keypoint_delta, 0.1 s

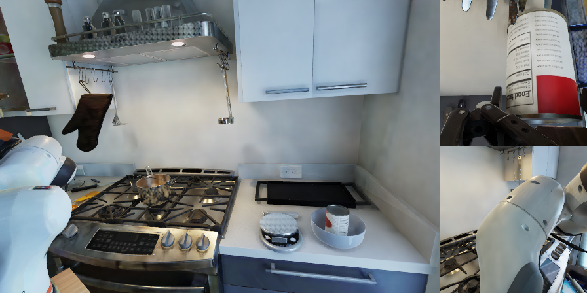R -1123 481 923, -70 66 28, -38 0 -93, 88. Camera 566, -2 25 97, 100 7 0

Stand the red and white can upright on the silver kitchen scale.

R497501501503500504498500496
